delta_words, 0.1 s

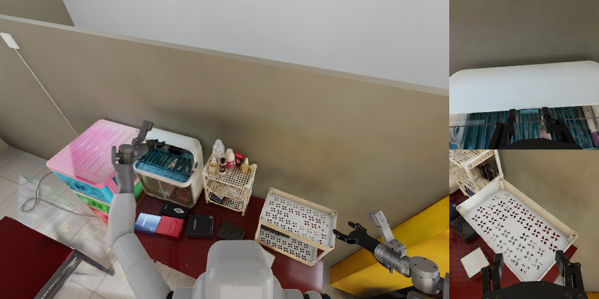R 481 792 319, -32 58 75, 92 0 40, 72. L -338 782 778, 28 51 82, 95 1 -32, 38. Camera 1273, 1 73 68, 100 -1 0

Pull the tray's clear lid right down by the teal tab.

L right 2 down 4 away 5 tipaway 0 open 1
